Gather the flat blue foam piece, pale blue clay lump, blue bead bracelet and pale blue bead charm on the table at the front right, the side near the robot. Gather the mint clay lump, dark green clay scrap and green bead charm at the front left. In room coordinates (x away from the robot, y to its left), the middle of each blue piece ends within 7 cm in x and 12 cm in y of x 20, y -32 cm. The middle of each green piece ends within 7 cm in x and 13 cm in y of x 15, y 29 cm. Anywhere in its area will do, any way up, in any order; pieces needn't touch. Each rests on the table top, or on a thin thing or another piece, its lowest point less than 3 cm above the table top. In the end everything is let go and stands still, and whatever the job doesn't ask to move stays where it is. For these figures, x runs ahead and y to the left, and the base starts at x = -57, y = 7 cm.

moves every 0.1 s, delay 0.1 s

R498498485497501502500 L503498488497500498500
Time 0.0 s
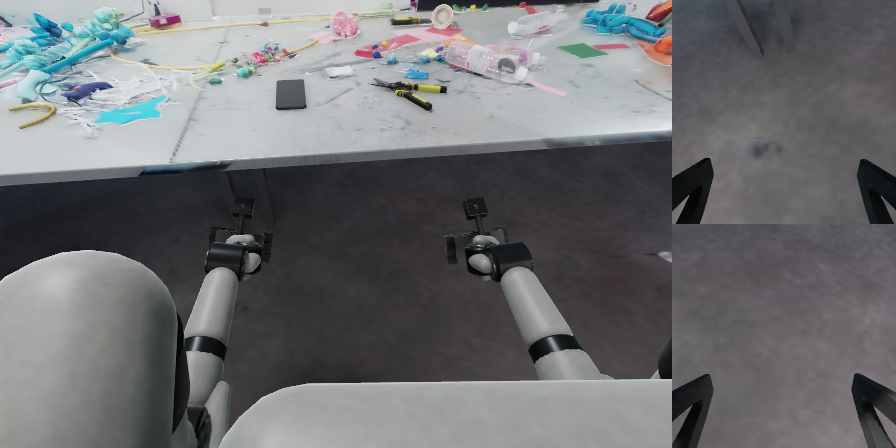C546 R582659386509566575598480505089e576606268 L444657385486564575598520501089e457605267

R496499469495501503500 L506498474494499497500
R495500464494501504500 L505499470494499497500
R500506459493502503500 L503505465492499497500
R499502459493502503500 L503502464491499497500
R497500463494501503500 L504499468493499497500
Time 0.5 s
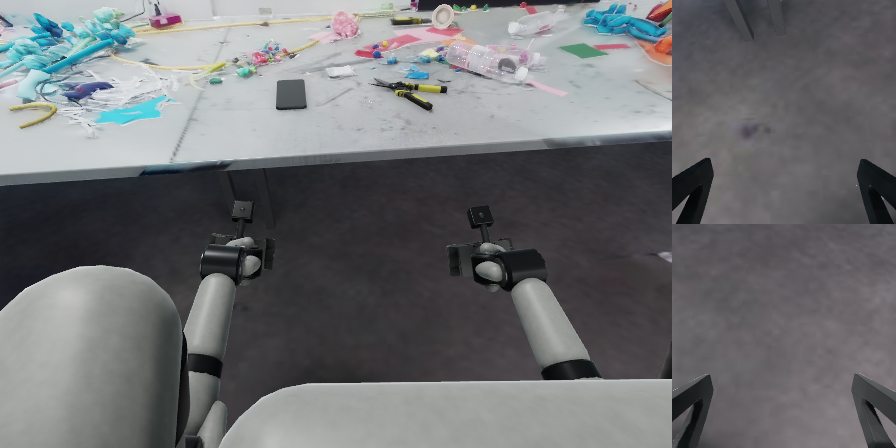C546 R579657373507572569599486505089e578608258 L449654375490571570599514500089e457608260

R497500463493501504500e493507474 L504497470493499497500e505506481
R497497461493502504500e491507473 L504498466492499497500e506506480
R496497464494502504500 L505497469493499496500
R492488464493501505500 L507488469492499495500
R496477461491502506500 L507479467491499494500
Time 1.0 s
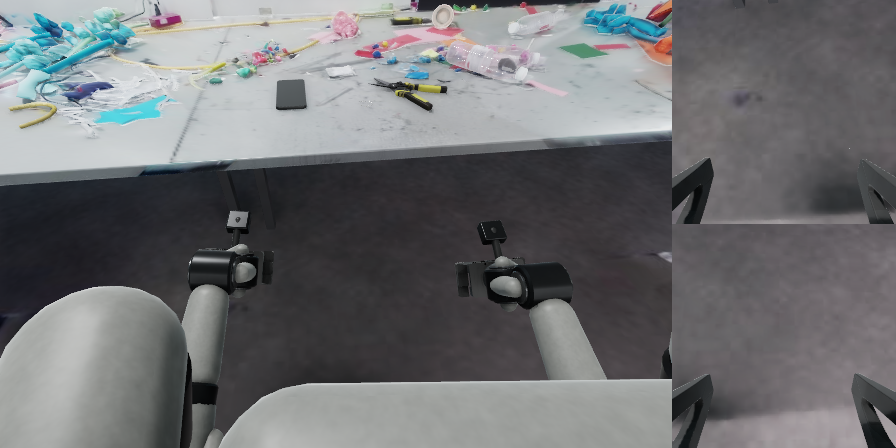C546 R579653355505580560600491504089e577611247 L451651361493579561600508501089e458610252

R496462475492501506500 L507467480491500494500
R497455490492501506500 L503463490490499494500
R497470500496501505500 L502473500495500496500
R501486505 L501483506
R500503499
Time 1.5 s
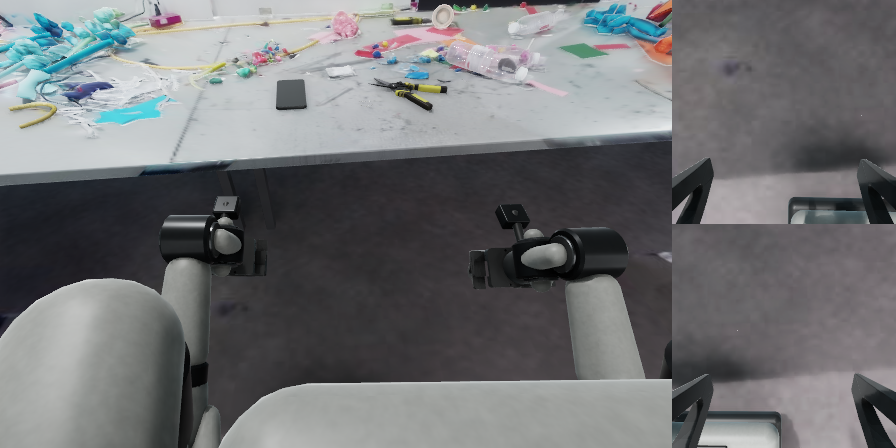C546 R577637347499586551600500503089e577610250 L452637354498586551600501502089e458609256

R501505497 L501504497
R501504498 L502504497
R500504498 L502504497
R501503499 L501503498
hold
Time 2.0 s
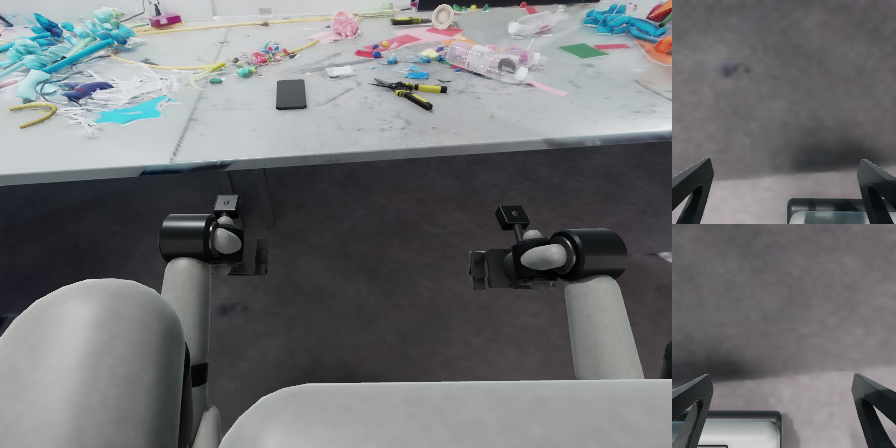C546 R577637347499586550600500502089e577610250 L452637354499586551600500501089e458609256

hold
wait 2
R500493500e501493499 L500493500e501493500
R500486500e501486499 L500486499e501486500
R500479500e501480500 L499480500e500480500
R500477500e500478500 L498477500e500478501
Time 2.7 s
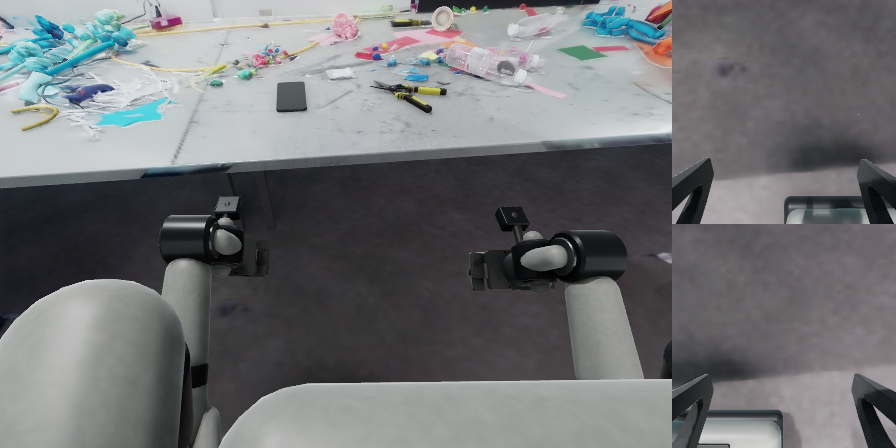C547 R575636345499587550600500502089e574609248 L451636353501586551600499500089e455608255

R500477500e500478500 L498476500e500478501
R500477501e500478500 L498476500e500478501
R500477501e501478500 L498477501e500478501
R500477500e501477500 L498477501e500477501
R500477500e500477500 L498476501e500477501
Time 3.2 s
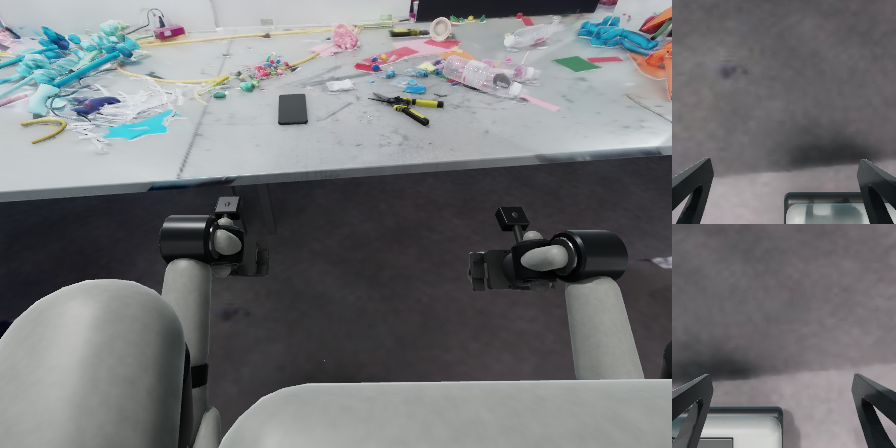C547 R577637348499586550600500501089e575609251 L453637356501586551600499500089e457608258

R500476500e500477500 L498476500e500477501
R500477500e500478500 L498476500e500478501
R500477500e500478500 L498476500e500478501
R500477500e500478500 L498477500e500478501
R500477500e500477500 L498477501e500477501
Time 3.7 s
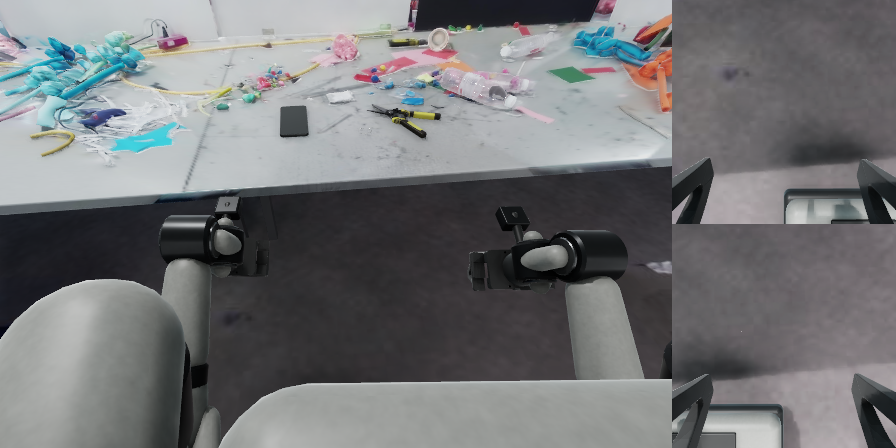C546 R577634345499586550600500501089e575606248 L453634353501586551600499500089e457605255

R500477500e501477500 L498477500e500477501
R499477500e500477500 L498476500e500477501
R499477500e500478500 L498476500e500478501
R499477500e500478500 L498477500e500478501
R500477500e500478500 L498477500e500478501
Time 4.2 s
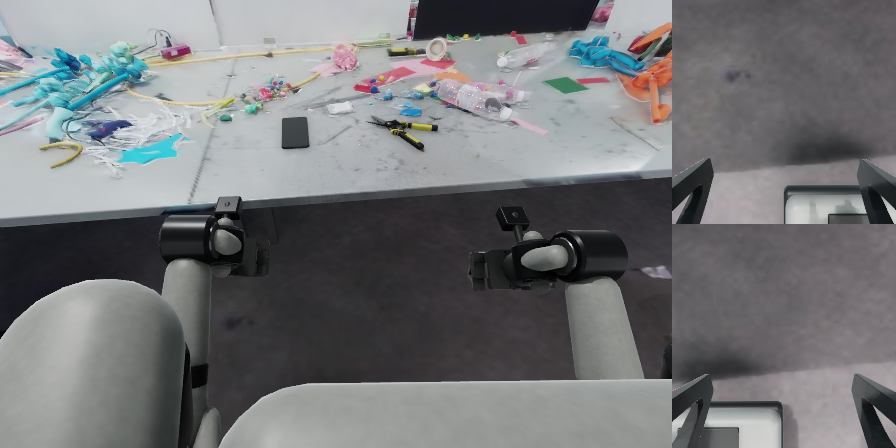C546 R575636345499586550600500501089e573609248 L451636353501586551600499500089e455608255

R499477500e500477500 L498477500e500477501
R499477500e501477500 L498477500e500477501
R499477500e501477500 L498477500e500477501
R499477500e500478500 L498477500e500478501
R499477500e500478500 L498476500e500478501
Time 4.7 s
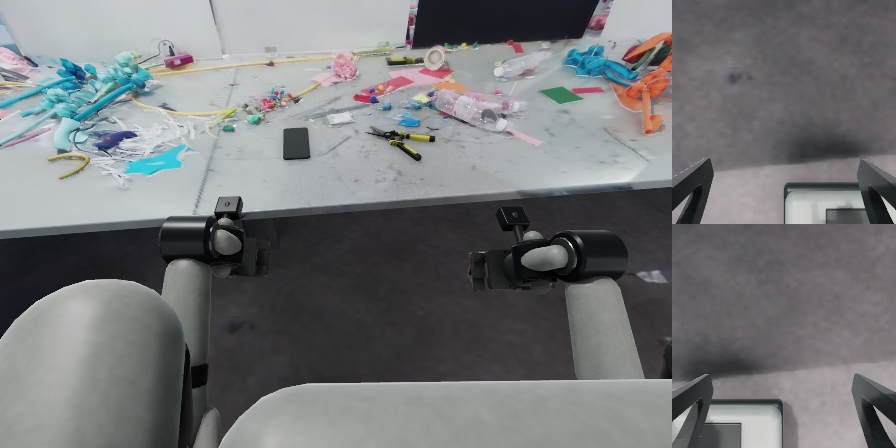C546 R576639343499586550600500501089e575611246 L452639351501586551600499500089e456610253

R499477500e500478500 L498476500e500478501
R499477500e500477500 L498477500e500477501
R499476500e500477500 L498477501e500477501
R499476500e500477500 L498477500e500477501
R499477500e500478500 L498476500e500478501
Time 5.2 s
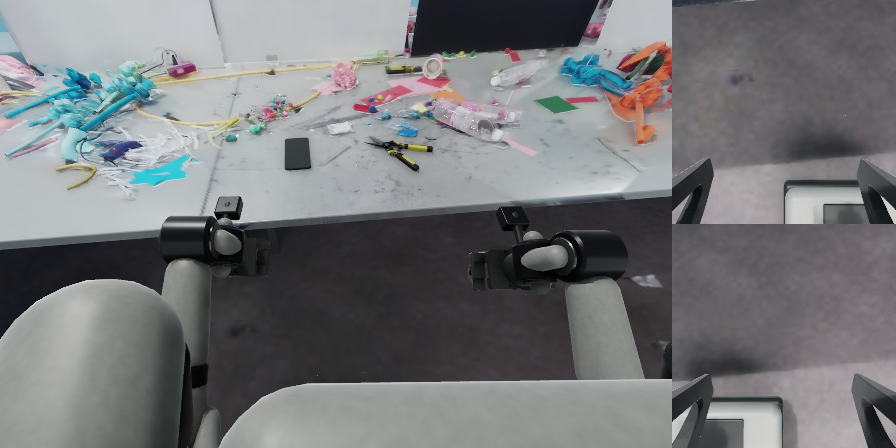C546 R576635346499586550600500502089e575608249 L451635354501586551600499500089e456607256

R499477500e500478500 L498476500e500478501
R499477500e501478500 L498477500e500478501
R499477500e501477500 L498477501e500477501
R500477500e500477500 L498476501e500477501
R501477500e500477500 L498476500e500477501
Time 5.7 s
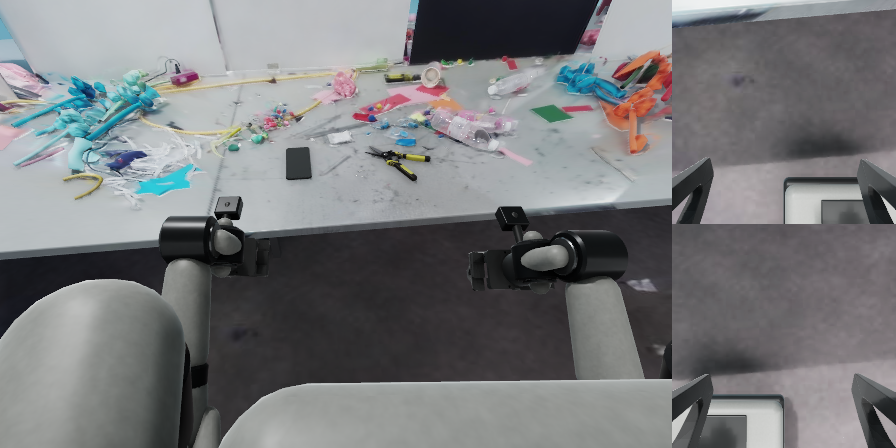C546 R579637345499586550600500502089e578609248 L455636352501586551600499501089e460608254

R499477500e500478500 L498476500e500478501
R498477500e500478500 L498477500e500478501
R498477500e500478500 L498477500e500478501
R499477500e500477500 L498477500e500477501
R499477500e501477500 L498477501e500477501
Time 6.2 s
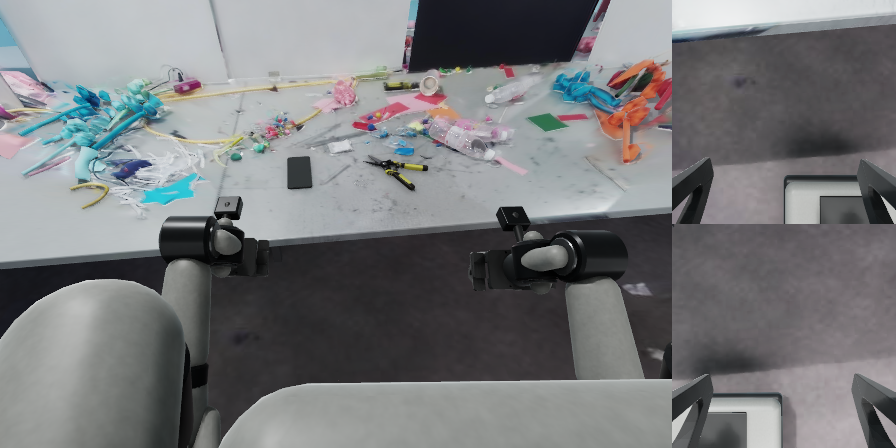C546 R577629346500586550600500502089e576601249 L452628353501586551600499501089e457600254

R498477500e501477500 L498477500e500477501
R498477501e500478500 L498476500e500478501
R500483501e500484500 L498483500e500484501
R500490500e500491500 L499490501e500491501
R500496500e500496500 L499496501e500496501
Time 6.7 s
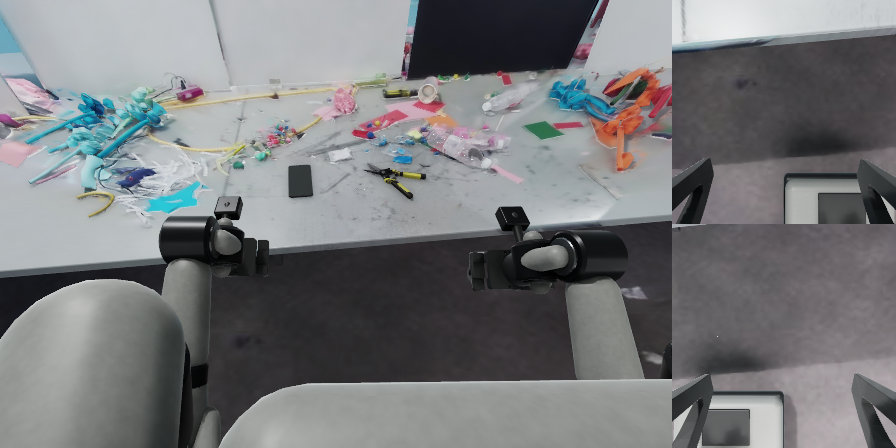C546 R574635344499586550600500501089e573608247 L450635352501586551600499500089e454607254

R500497500e500498500 L499497501e500497501
R499497500e500498500 L498497500e500498501
R500498500e500498500 L499497501e500498501
R500498501
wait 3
B505500501
B510500502
B515500502
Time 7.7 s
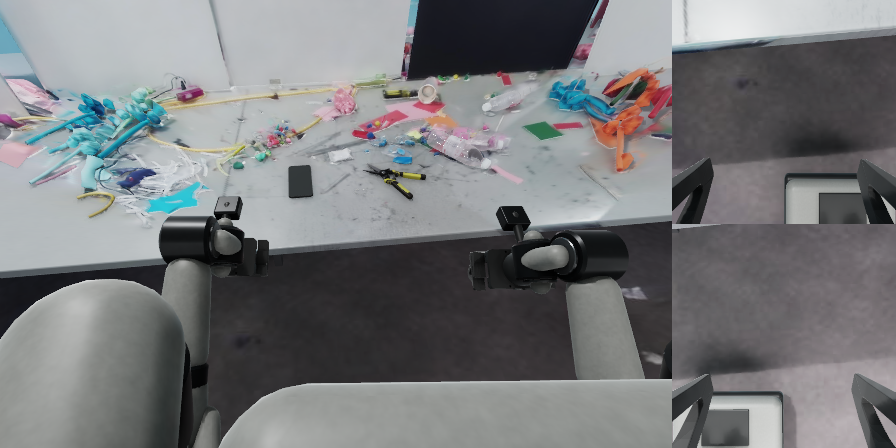C547 R580634343500586550600500500089e577607247 L455634353501586551600499499089e459606255

B518500502
B519500502
B519500502
B519500502
B519500502
